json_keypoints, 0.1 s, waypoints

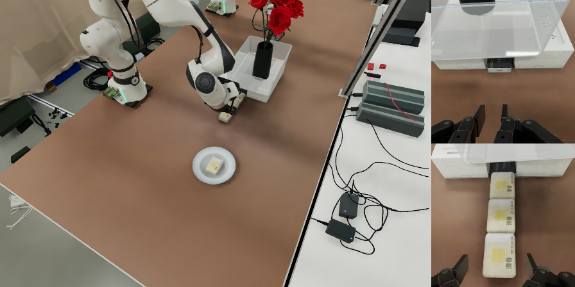R 501 -452 59, -3 52 -85, 100 4 -1, 79. L 491 142 73, 1 -65 -76, -100 -2 1, 27. Camera 855 -1141 872, -30 50 -81, 87 49 -2
{"right": {"points": [505.2, -514.4, 161.3, 451.5, -454.1, 59.6, 550.8, -450.1, 58.1]}, "left": {"points": [490.0, 219.5, 164.7, 467.1, 141.6, 73.2, 514.6, 142.6, 72.8]}}

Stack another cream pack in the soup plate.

{"right": {"points": [506.9, -513.3, 156.5, 455.3, -454.5, 53.0, 554.1, -452.4, 52.2]}, "left": {"points": [490.0, 219.8, 163.5, 467.4, 141.4, 72.3, 515.7, 142.4, 72.3]}}
